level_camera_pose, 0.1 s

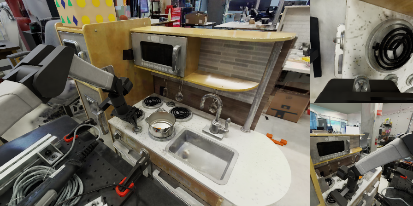R -111 476 546, 12 97 22, 51 -25 82, 2. Camera 575, -2 54 84, 100 4 0
R472619387512597522551475582002

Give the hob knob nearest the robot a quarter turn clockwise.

R473622387513596526571473565000
